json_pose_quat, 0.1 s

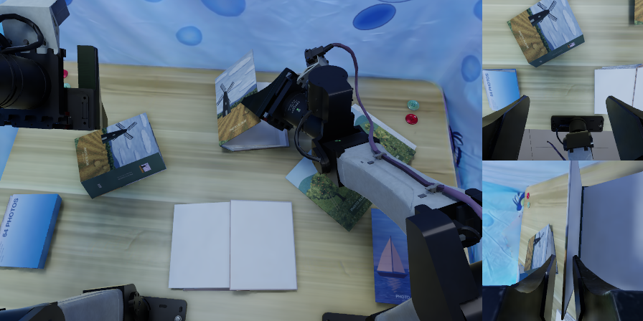R 413 29 130, 66 66 -36, 13 -57 -81, 19. L 270 276 302, 47 1 -88, 0 -100 -1, 86. Camera 56 0 719, 36 6 -93, 8 -100 -4
{"right": {"position": [0.413, 0.029, 0.130], "rotation": [0.450, -0.816, 0.111, -0.345], "gripper": 0.019}, "left": {"position": [0.270, 0.276, 0.302], "rotation": [0.004, -0.970, -0.001, -0.245], "gripper": 0.086}}

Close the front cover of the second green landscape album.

{"right": {"position": [0.414, 0.026, 0.104], "rotation": [0.428, -0.834, 0.123, -0.325], "gripper": 0.007}, "left": {"gripper": 0.087}}
